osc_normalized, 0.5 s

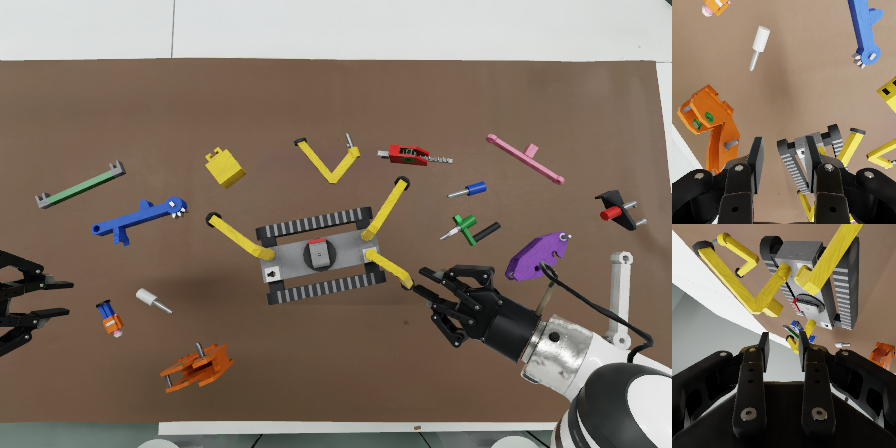R 433 -145 189, 45 73 -51, -87 22 -45, 31. L 416 382 262, 2 -32 -95, 99 -14 7, 34. Camera 462 0 748, 11 0 -99, 0 -100 0

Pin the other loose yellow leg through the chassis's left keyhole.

[0.201, 0.138, 0.092, -0.302, -0.251, 0.399, 0.09, 0.000, 0.000, 0.000, 0.000, 0.000, 0.000, 0.21]
